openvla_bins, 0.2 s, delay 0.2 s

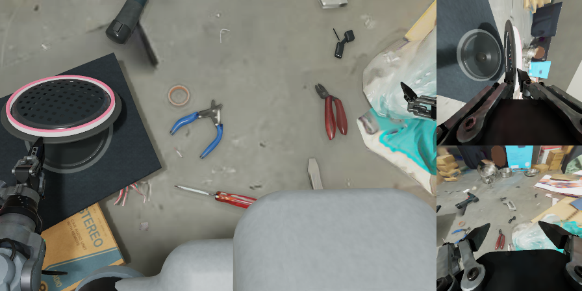R 407 -137 1068, -24 -62 75, 96 -28 8, 101. L -351 -4 1072, 0 -74 67, 1 -67 -74, 9. Camera 1373, 0 -23 -97

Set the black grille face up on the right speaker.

128 128 128 128 128 128 255 125 150 158 129 127 127 0
